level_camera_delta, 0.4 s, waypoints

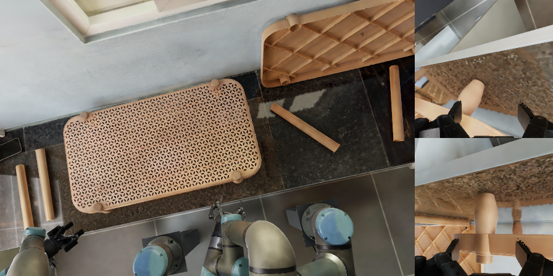R -57 1429 10, 23 35 91, -97 3 24, 76. L -729 1455 -110, 56 58 59, -83 43 37, 75. Camera 1546, -11 98 18, 99 11 0

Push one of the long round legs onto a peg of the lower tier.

R500500500500500500501 L416498516444504493501
